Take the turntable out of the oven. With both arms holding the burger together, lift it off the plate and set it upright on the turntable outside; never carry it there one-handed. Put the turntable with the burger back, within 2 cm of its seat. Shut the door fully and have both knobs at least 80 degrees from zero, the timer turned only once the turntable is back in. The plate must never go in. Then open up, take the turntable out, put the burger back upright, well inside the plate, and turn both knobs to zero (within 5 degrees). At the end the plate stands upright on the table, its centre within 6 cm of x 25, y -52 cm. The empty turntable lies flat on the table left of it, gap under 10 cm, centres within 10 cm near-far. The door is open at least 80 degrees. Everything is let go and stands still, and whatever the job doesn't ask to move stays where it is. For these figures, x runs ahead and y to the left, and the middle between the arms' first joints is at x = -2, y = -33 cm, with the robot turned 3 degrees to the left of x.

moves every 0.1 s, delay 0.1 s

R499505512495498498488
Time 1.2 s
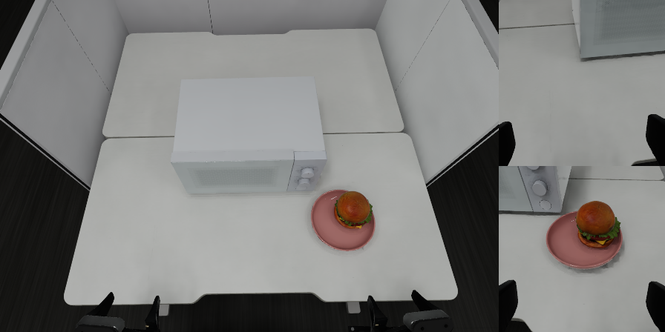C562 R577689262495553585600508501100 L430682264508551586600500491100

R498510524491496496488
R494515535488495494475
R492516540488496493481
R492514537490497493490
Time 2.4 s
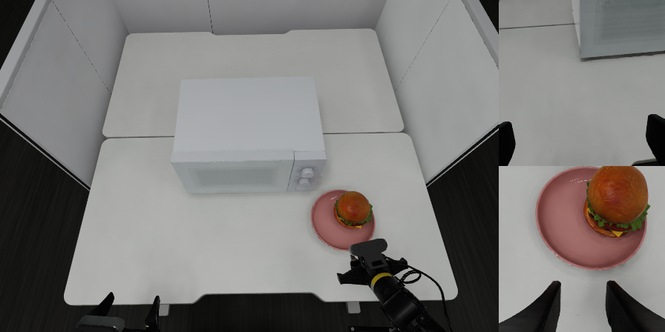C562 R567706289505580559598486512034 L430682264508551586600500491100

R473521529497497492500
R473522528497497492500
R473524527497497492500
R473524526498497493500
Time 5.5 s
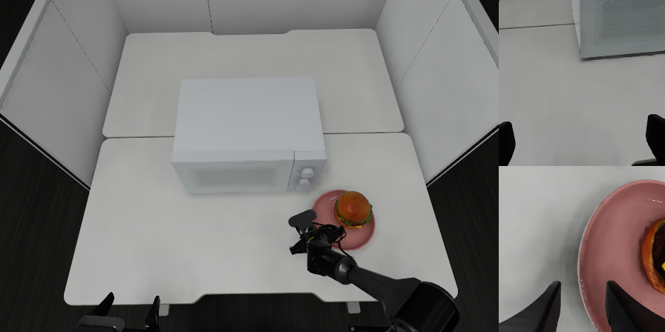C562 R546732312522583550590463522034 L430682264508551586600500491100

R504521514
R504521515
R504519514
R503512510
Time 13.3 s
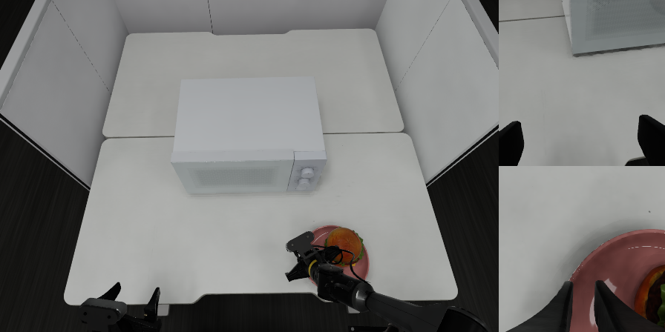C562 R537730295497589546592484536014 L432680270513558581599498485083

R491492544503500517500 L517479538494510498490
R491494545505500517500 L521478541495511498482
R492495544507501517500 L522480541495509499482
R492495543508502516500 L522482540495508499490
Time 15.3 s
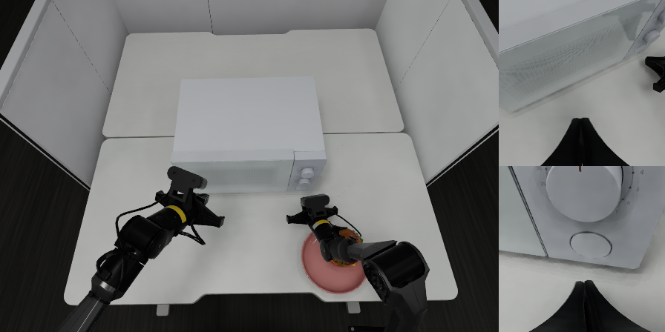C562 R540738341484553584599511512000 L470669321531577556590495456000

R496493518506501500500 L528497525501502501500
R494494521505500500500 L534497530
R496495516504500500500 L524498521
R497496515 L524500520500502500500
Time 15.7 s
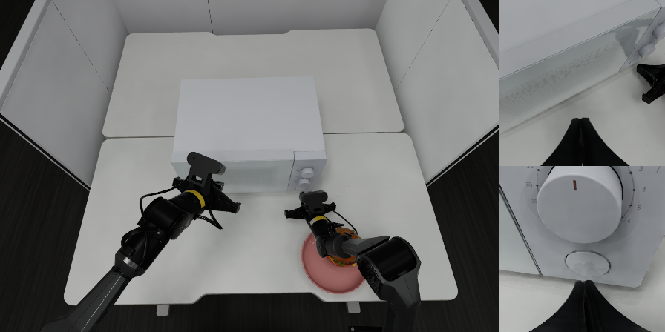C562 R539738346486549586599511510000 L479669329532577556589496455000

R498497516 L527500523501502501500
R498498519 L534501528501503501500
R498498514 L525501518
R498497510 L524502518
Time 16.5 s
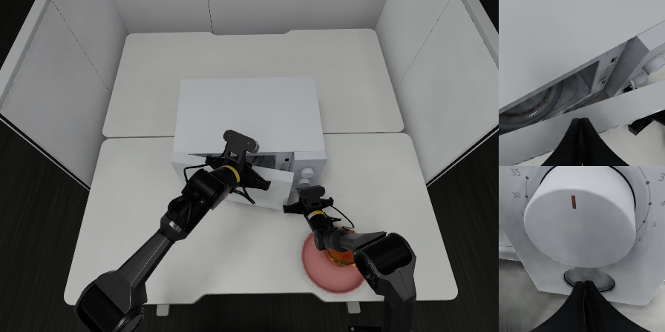C562 R538739350486550586599510510000 L496671343533576556587498451000

R502491492503501501500 L528504519502501500500
R503491485 L534504524503502500500
R506485482501504506500 L534506523503502500500
R508479482500507511500 L532506521503501500500
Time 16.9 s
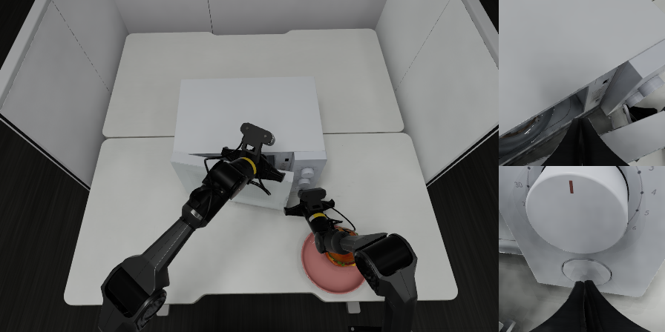C562 R539739347486549586599510510000 L506673350534575557587499450000

R505482487499506511500 L521503513
R506482488498507513500 L511500505
R507482488497508514500 L504497500
R506486489497507512500 L502496499
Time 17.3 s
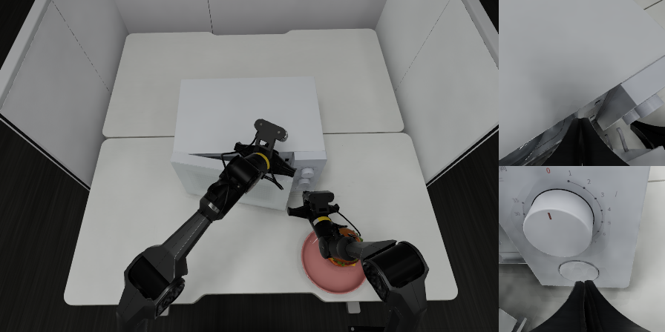C562 R541733344487548587598521503000 L512676354534574558586500449000

R506488490497507511500 L502496499
R506490490496506510500 L502497499
R505490489496506510500 L502497499
R505491490497505509500 L502498499
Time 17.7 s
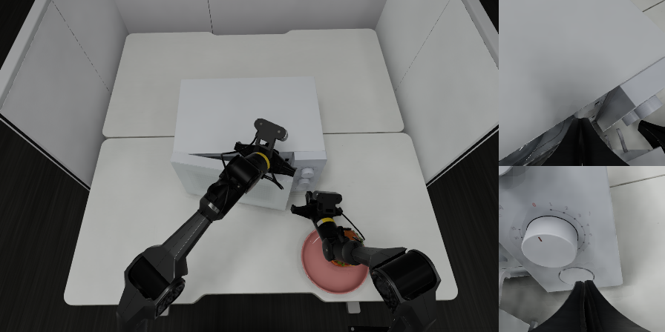C562 R543728342488548587595532495000 L512675354534574558586500449000

R504495492498504506500
R503496493498503506500
R503495493497503506500
R504493492497504507500
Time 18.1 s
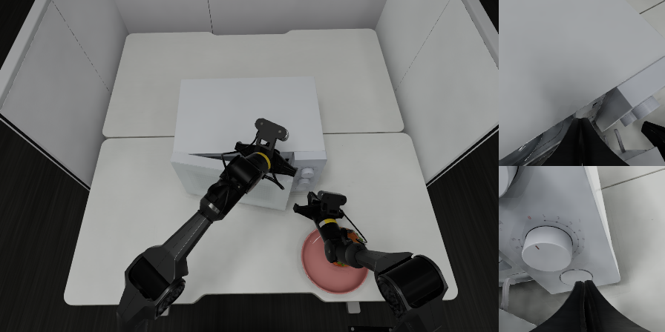C562 R544726341489548587592539490000 L512674354534574558586500449000

R504494492497504506500
R503496493498503504500
R502499494498502503500
R502500495
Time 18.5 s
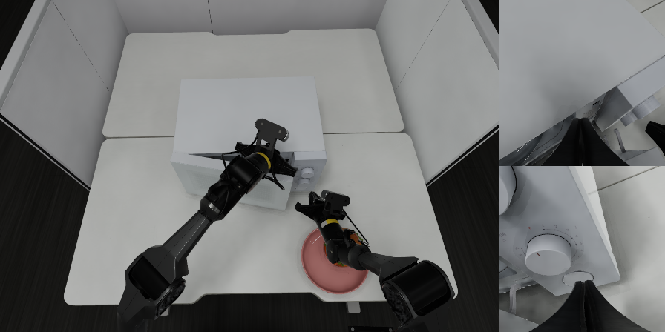C562 R545724340489549587589543487000 L513675354534574558586500449000

R501501495
R500500495
R500500495
R501500496
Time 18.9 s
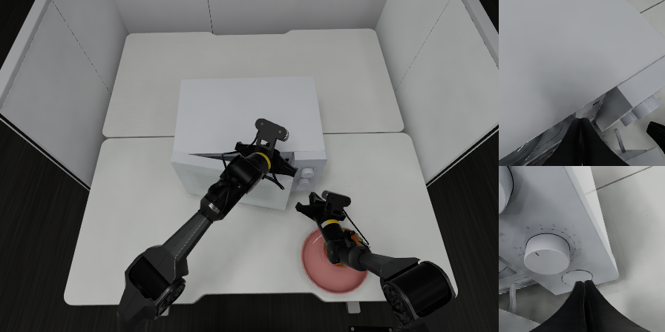C562 R545724339489549586589544486000 L513675354534574558586500449000

R500500498
hold
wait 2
L500511496
L500522491
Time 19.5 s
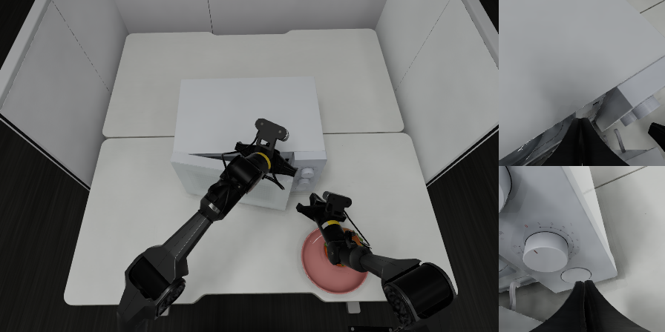C562 R545724339489550586588545485000 L512675354534574558586500449000

L500526484
L500520479
L499508476
L498503473501499499500
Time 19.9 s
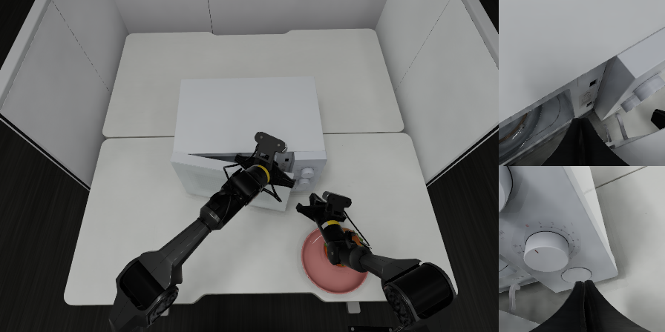C562 R545724338489550586588545485000 L512683349533575558586501450000

L494503466
L491503460500498499500
L492502470
L490502470
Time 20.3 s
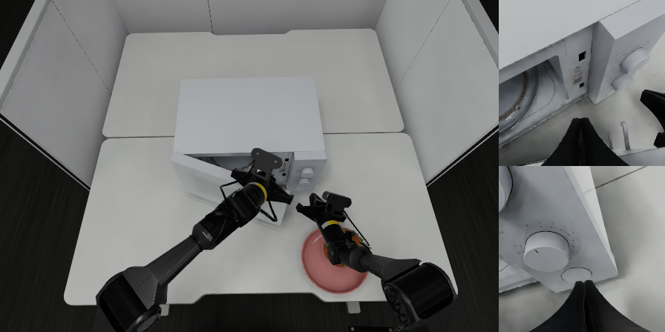C562 R545724338489550586588545485000 L509683338532574559587501451000

L487501467500498499500
L484500461
L489498473
R491500500499502504514 L486499474501498499500
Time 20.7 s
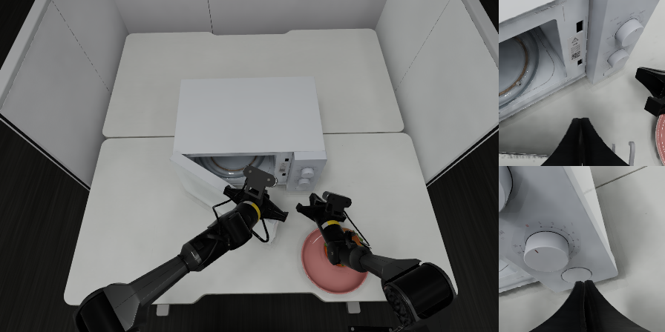C562 R545724338489550586588545485000 L505684327531575559588501453000

R482501501498503508507 L482500470
R475501502498504511500 L478501463500498499500
R472502504497506513500 L474501463500497500500
R470503505497506514500 L470502465500497500500
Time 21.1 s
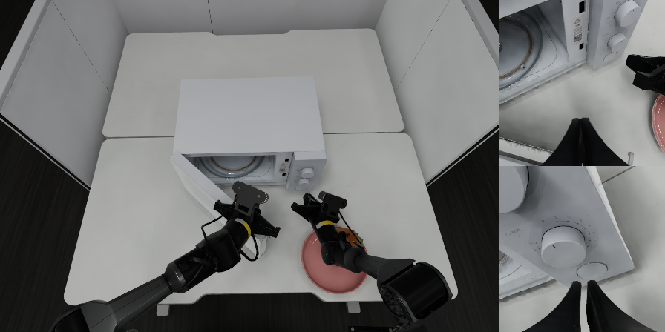C562 R539723338488550586584552482005 L499683318530574560589500455000

R468503506497507514500 L467503466500496501500
R479503505498505510500 L476503477
R478503505498505510506 L473505478499497501500
R476502505498506511506 L469505477
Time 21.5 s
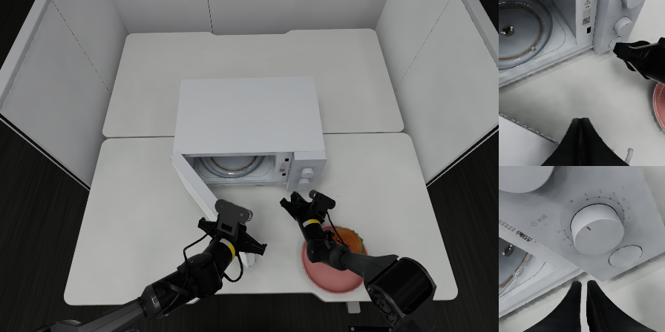C562 R530724340486550585574562475005 L490682309529573562591500458000

R470502506498507513500 L464504473499497501500
R467502506498508515505 L461504474500497502500
R466502507497509516505 L459505475500497502500
R471501507498508515500 L462506480499497502500
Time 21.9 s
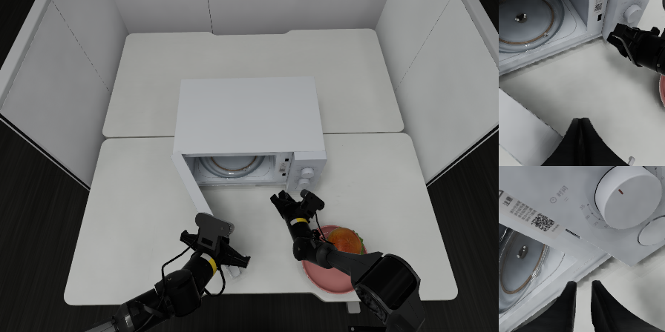C562 R520724341485550585562572469012 L480682301528573562592499460000

R470500507498509515500 L461506482499497502500
R467501507498510517500 L459506482499497502500
R473500506499508513500 L466506485499498502500
R470500505498509515500 L464507487498497502500
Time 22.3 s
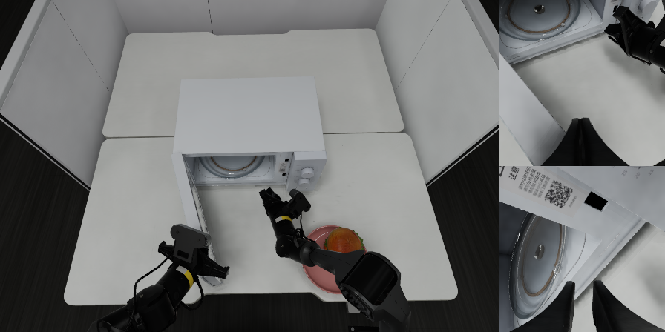C562 R509724343485550585545580461014 L468682296526572564593499463000

R467500505498510517500 L461507488498497502500
R460500505497511520500 L458507489498497502500
R459500504497511521500 L459509490498498503500
R463503509498510519500 L464508492498499502500
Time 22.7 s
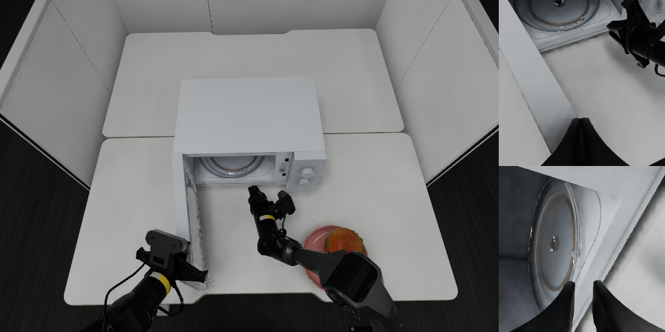C562 R497724345484549586524586456014 L456681294523572565594500467000

R468506515498510516500 L469508493498499502500
R481506513499507510500 L483508495
R491508517500504504500 L493498495
R496509519 L499489496
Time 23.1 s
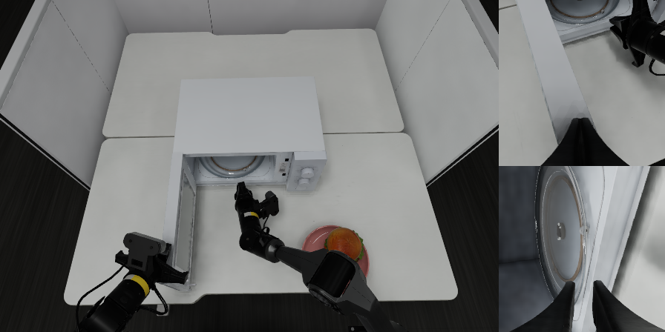C562 R487725349483548586505588453014 L446681293521573565595501469000

R497509522 L499484497
R499508517 L499488498
R501506511 L501490498
R501504506 L503491498
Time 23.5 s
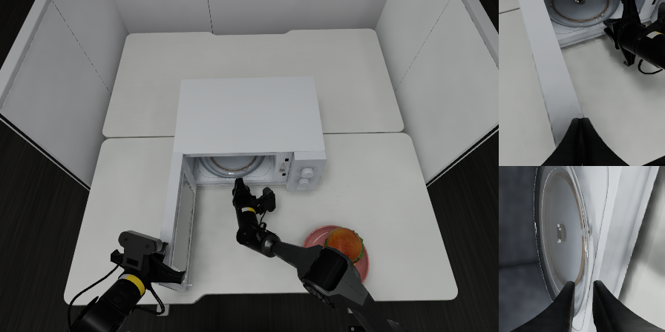C562 R486727353484547587503588453014 L445677292520573565595501469000

R501503504 L504490498
R501503504 L504492499
R501502503 L502493500
L502494500
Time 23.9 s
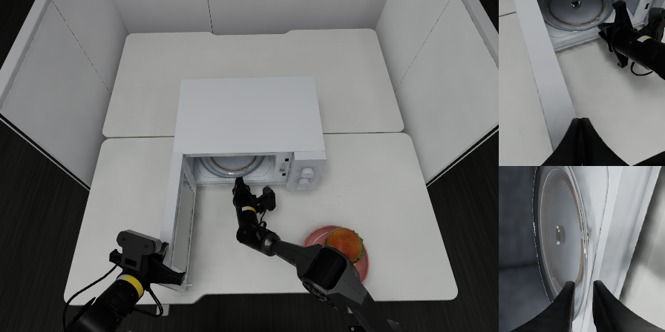C562 R486728354484547587504588453014 L447673292522573565595500468000

L502494500
L502496500
hold
hold
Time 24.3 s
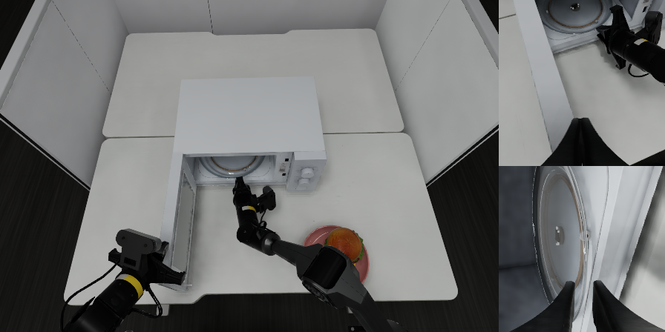C562 R486728354484547587505588453014 L447671291522573565595500468000

hold
hold
hold
hold
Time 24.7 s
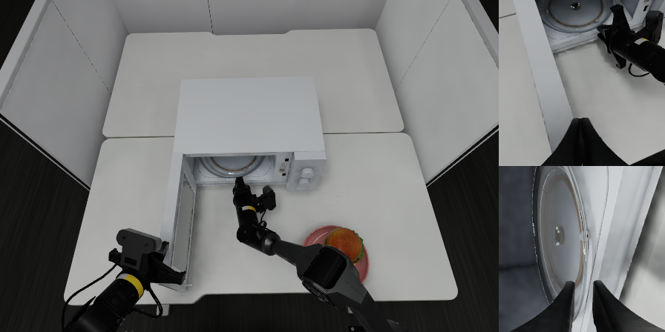C562 R486728354484547587505588453014 L447671291521573565595500468000

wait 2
R498502504
R496505508
R495507511
R495508512
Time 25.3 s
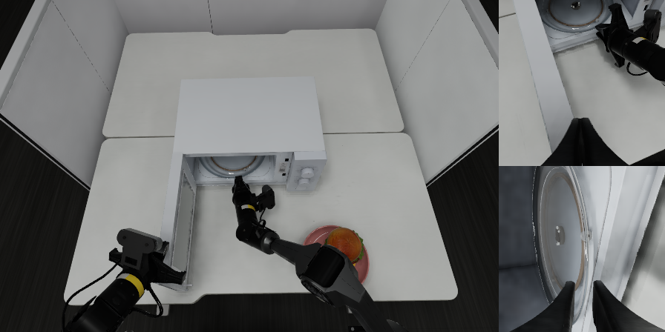C562 R485729356484547587505588454014 L447671292521573565595501468000

R496508512
R496508512
R497506513
R497504514
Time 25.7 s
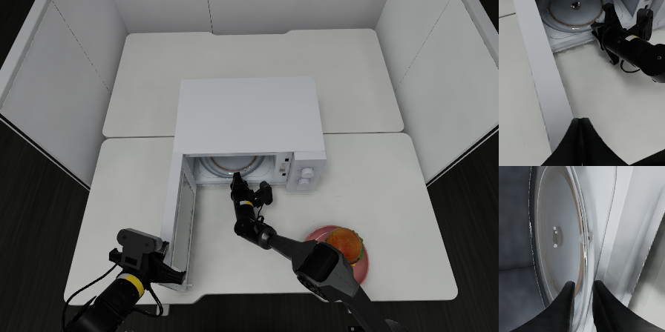C562 R484731360484546587505589454014 L447671292521573565595501468000

R498502509
R500503504
R501502501
R501502501
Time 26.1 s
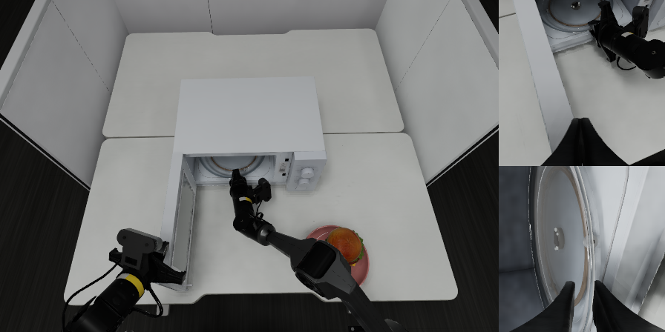C562 R483731363484546587505589454014 L447671292521573565595501468000

R501502501499500500486
R501502501499500500486
hold
R501498501
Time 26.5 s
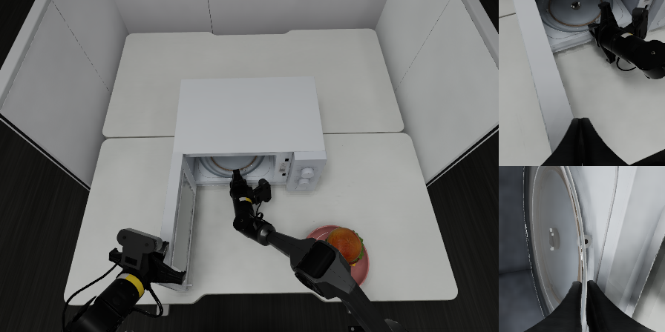C562 R483733363484548586504588452004 L447671292521573565595501468000

R501498501
R501491501503500499497
R500484500504500500497
R500477499505500500497
R500470498507500500497
R499465498508500501497
R499460499509501501497
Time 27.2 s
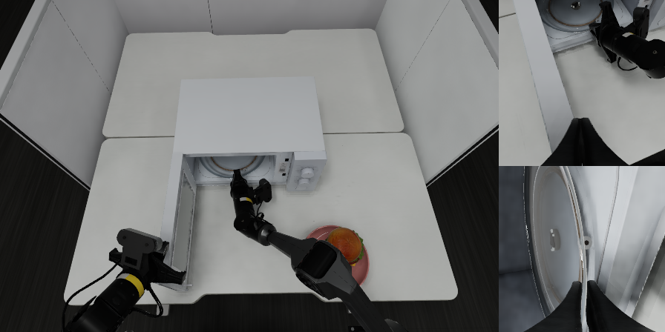C562 R483732362484548586504588452004 L447671292521573565595501468000

R499461500509501502497
R498463501509501502497
R498464502509502503497
R497464502508502503497
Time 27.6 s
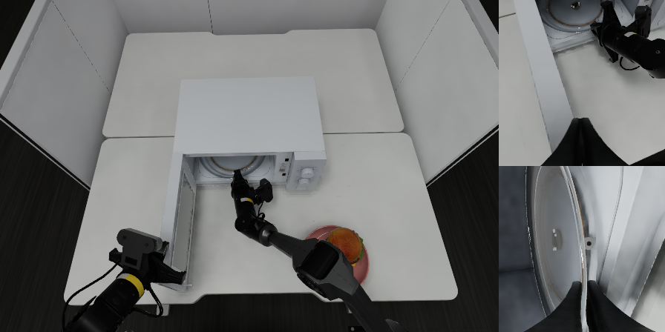C562 R484731362484548586506588453004 L447671292521573565595501468000

R497465502508502503497
R497465502508502503497
R498469502507502503497
R498471502506502503497
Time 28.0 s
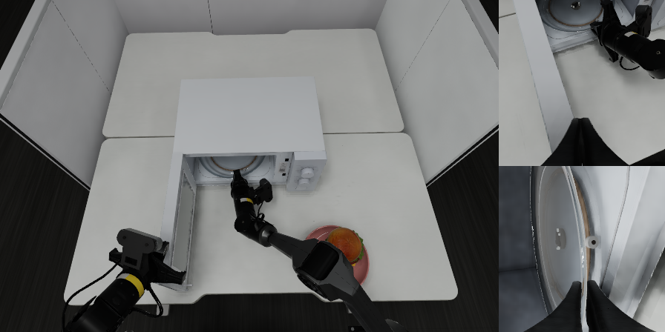C562 R484730361484546587506589454004 L447671292521573565595501468000

R499475503505501503497
R500483504504501502497
R500492503
hold
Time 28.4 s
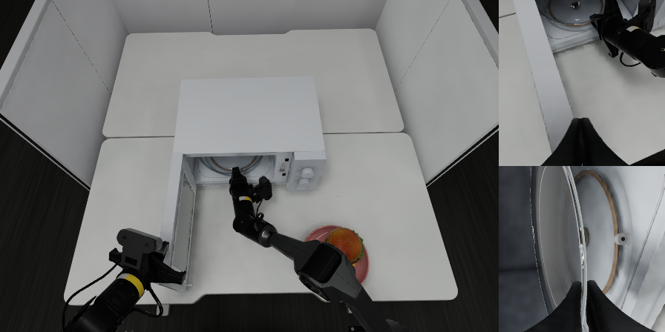C562 R483723362484541590505591459004 L447671292521573565595501468000

R500502500
R500503500
R500503500
R503504487
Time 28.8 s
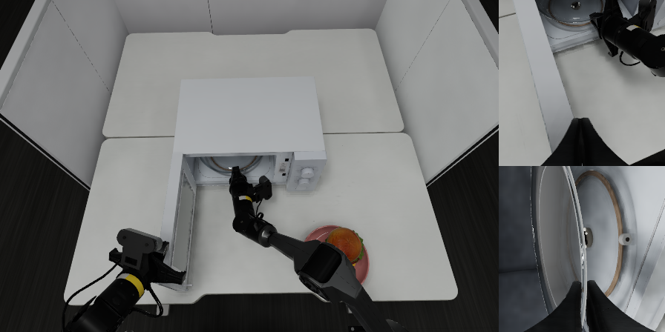C562 R483723362484541590504591459004 L447671292521573565595501468000

R506505474
R508506461
R507504455
R504501462501499500497
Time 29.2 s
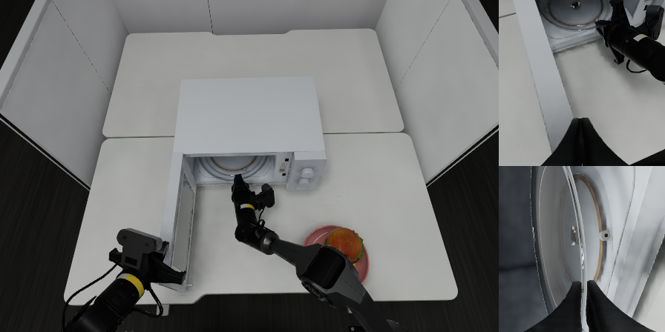C562 R485725354484542589504591458004 L447671292521573565595501468000

R505500463501498500497
R507500462
R509500460501499500497
R510501457501499500497
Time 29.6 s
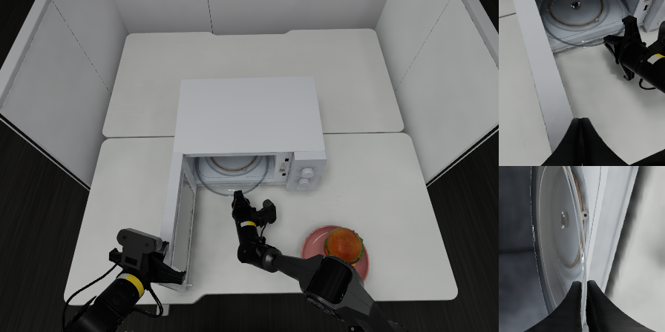C562 R485724341481543588504590457004 L447671292521573565595501468000

R510502456501498500497
R511503457
R513503458502498499497
R516503458502498498497
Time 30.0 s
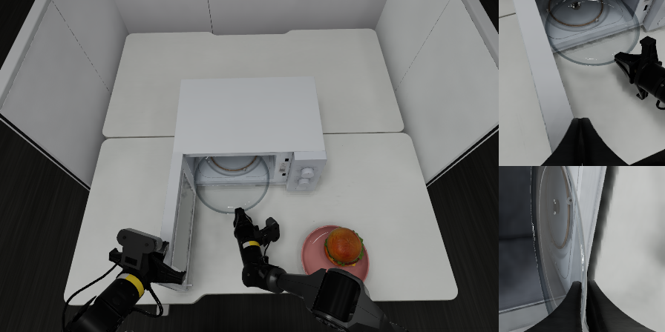C562 R486724326477543587505590457004 L447671292521573565595501468000

R518504459502498498497
R520504459502497498497
R521504459502497499497
R522505460502497498497
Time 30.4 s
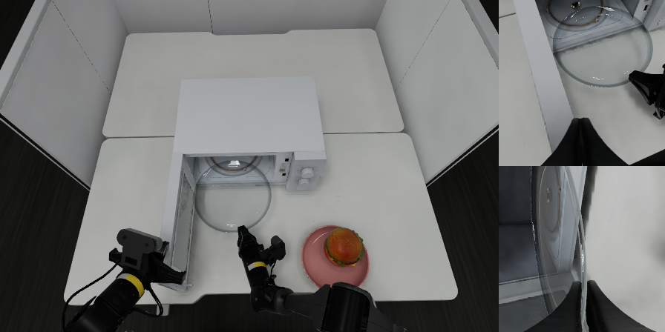C562 R489725312472543586507590457004 L447671292521573565595501468000

R522506461502497498497
R523506461502497498497
R524507462502498498497
R526509463501499497497
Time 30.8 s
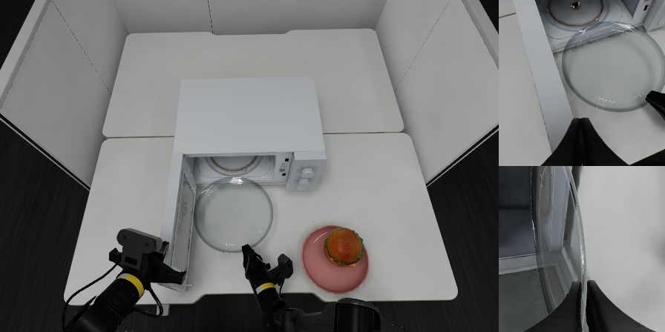C562 R492725298466544583510590457004 L447671292521573565595501468000

R528512464500501496497
R528512469500502496497
R529514469500502495497
R531516469500502495497
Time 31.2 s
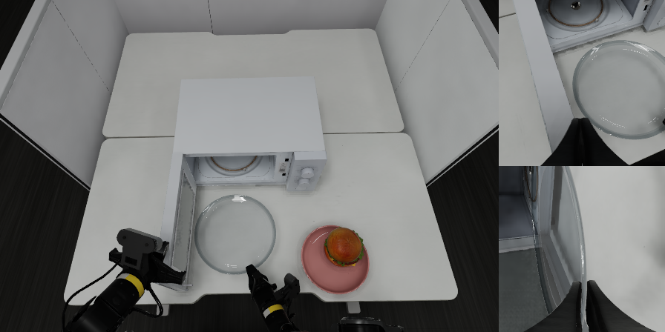C562 R495727284462546580513588455004 L447671292521573565595501468000

R530515472500502494497
R531517473500503494497
R532518473500503494497
R531517478501503494497
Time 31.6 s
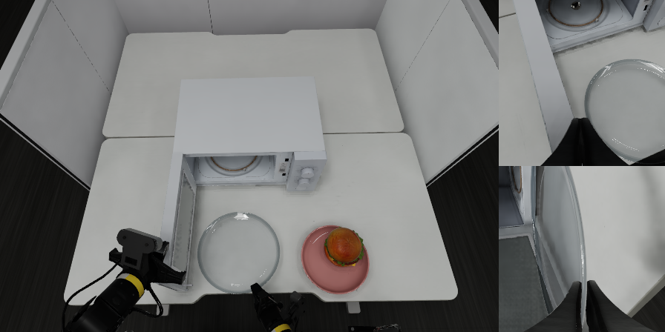C562 R498730271460550577515586451004 L447671292521573565595501468000

R530522488502504493497
R528527498504504493497
R526523505505504493497
R525523509506504493497
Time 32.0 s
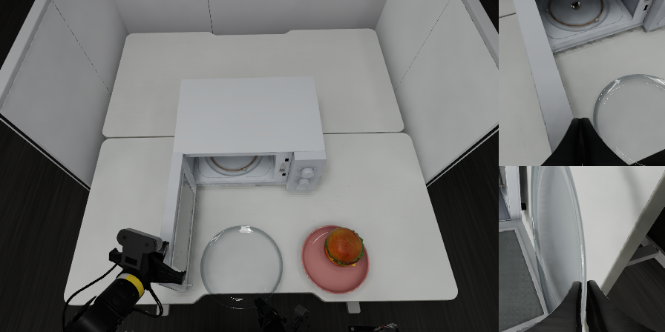C562 R501734264459553574515584448004 L447671292521573565595501468000

R522521510506504494497
R521521510507503494497
R520516511507503494497
R520515511506503494497
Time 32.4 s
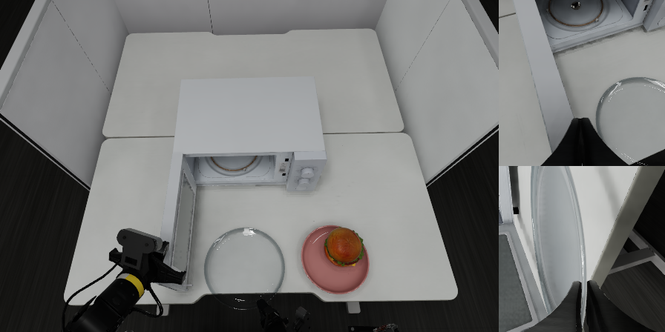C562 R502739263460553575514585449004 L447671292521573565595501468000

R521516510505503494497
R521517510505504494497
R522519509504504493497
R522520509504504493497
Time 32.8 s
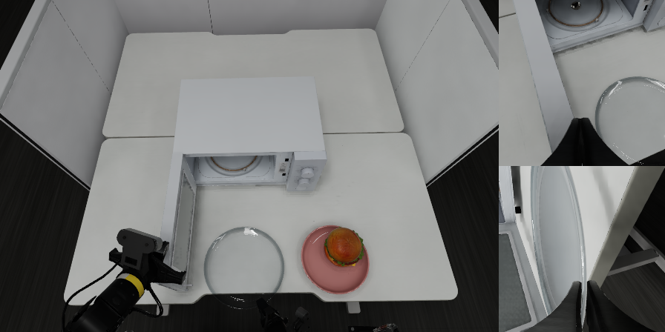C562 R502741264459550576514586451004 L447671292521573565595501468000

R522520508503504493497
R523518508502504493497
R523516508502504492497
R523516508501504492497
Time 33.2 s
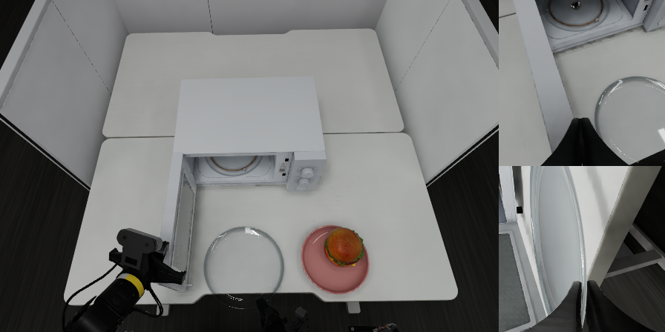C562 R502742264459549577513587452004 L447671292521573565595501468000

R523516508502504492497
R523516508502504492497
R521514507501504493497
R518511506499503494497
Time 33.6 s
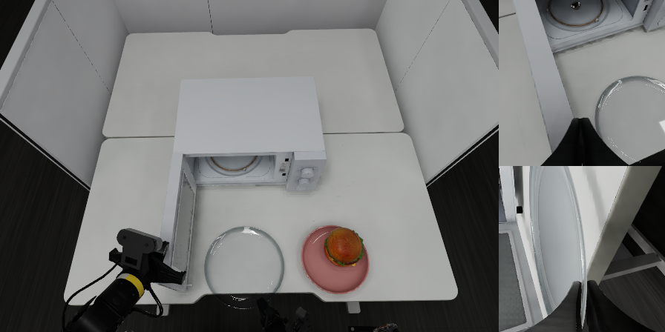C562 R503743264460548578515588454004 L447671292521573565595501468000

R514508505499503496497
R510506503499502497497
R506504501
R503503500
